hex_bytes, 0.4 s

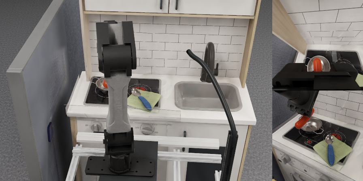R -98 756 1218, -9 66 75, 99 12 1, 18. Camera 914, 0 56 83, 100 0 0

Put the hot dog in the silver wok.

8977F996C82D9C57E3F09
